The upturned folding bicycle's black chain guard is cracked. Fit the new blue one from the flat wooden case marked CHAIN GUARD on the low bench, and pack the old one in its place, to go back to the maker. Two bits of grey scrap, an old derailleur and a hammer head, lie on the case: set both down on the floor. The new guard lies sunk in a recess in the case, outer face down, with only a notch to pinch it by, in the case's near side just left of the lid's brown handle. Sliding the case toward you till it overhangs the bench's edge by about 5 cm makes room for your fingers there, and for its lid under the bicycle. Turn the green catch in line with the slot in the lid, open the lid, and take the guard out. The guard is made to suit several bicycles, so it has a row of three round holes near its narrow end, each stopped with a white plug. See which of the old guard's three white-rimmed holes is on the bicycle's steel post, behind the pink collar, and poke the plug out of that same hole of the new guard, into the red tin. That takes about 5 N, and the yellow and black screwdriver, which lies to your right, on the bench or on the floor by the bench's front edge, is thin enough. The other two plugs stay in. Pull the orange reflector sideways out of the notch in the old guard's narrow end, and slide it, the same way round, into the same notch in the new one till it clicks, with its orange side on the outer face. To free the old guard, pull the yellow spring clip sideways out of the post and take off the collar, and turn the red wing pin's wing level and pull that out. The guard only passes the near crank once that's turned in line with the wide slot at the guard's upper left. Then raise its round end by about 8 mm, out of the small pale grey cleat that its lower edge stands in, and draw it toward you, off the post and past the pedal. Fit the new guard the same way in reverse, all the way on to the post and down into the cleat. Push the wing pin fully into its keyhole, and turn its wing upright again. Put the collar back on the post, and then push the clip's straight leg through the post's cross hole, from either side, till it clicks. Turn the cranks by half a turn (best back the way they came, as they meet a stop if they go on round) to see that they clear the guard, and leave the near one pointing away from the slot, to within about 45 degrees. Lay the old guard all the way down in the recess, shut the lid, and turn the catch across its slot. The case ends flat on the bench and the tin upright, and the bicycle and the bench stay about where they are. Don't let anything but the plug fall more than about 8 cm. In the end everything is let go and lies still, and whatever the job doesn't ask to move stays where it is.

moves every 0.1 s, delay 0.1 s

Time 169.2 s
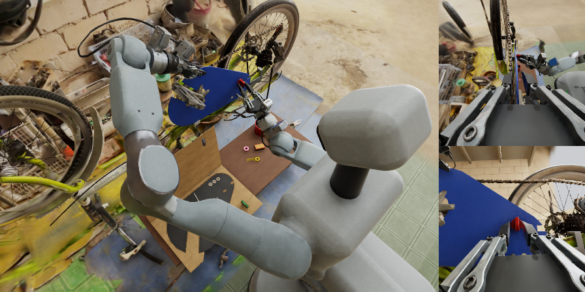C557 R522703461444449565576501565027e646754373 L488666435557565551566501425021e467626310

R519521480499500498500 L489463491502501504500
R518526486498499493500 L495472490504502507500
R518530492497499490500 L502483488504504510500
R518531496497499489500 L508488486504505511500
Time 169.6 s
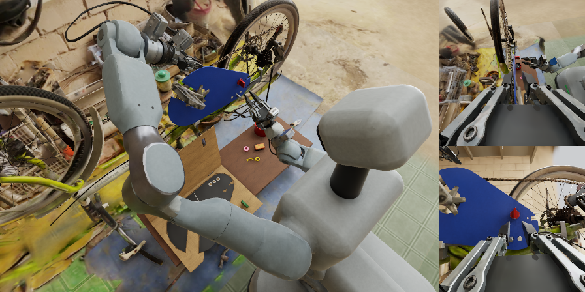C557 R529712456441454566575497566027e656751368 L486655431554567551563508423021e469622308

R517532497496498488500 L508489486505505511500
R517533499496498487500 L508490486505506512500
R515531500497498487500e526481495 L509491487504506511500
R515531500497498487500e524481495 L509491486505505511534
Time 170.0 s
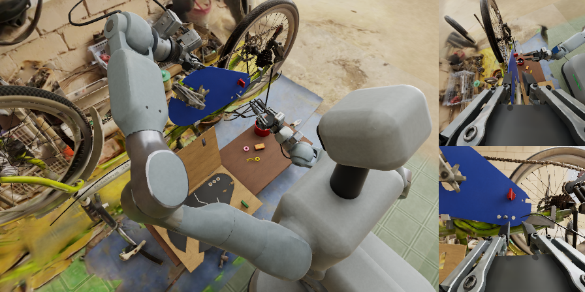C557 R535726455432469566572488568027e669743368 L488650426546572551554523419021e472617301

R517532501496498487500 L506491485506505512534
R515531500496498488500 L507491485505506511524
R513531500496497487519 L507492485505506511507
R513534500496496486519 L504493483505506513500
